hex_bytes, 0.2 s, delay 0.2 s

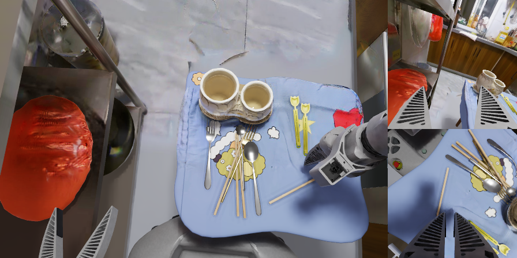R 232 803 87, -17 98 -8, -61 -4 79, 18. L -257 627 -18, 9 38 92, 95 -30 3, 119. Camera 857, -7 97 22, 100 7 0

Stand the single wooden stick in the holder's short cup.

80A7C68217F981D855D7680080080080080080001F
